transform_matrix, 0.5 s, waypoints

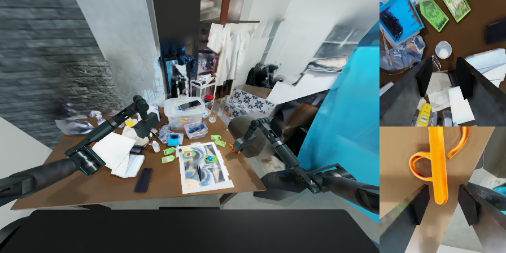R 553 -378 19, 0 0 -100, 44 -90 0, 42. L 573 256 160, 0 1 -100, -90 44 1, 33. Base. Camera 108 2 721, 71 0 -70, 0 -100 0
right matrix: 0.897 0.442 -0.003 0.553 0.442 -0.897 -0.002 -0.378 -0.004 0.000 -1.000 0.019; gripper: 0.042
left matrix: -0.442 -0.897 -0.003 0.573 -0.897 0.442 0.006 0.256 -0.004 0.005 -1.000 0.160; gripper: 0.033
base: 0.000 0.000 0.000

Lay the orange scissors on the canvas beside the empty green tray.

right matrix: 0.897 0.441 -0.004 0.550 0.441 -0.897 -0.002 -0.377 -0.004 0.000 -1.000 0.019; gripper: 0.008
left matrix: -0.441 -0.898 -0.004 0.573 -0.898 0.441 0.007 0.257 -0.005 0.006 -1.000 0.160; gripper: 0.032
base: 0.000 0.000 0.001
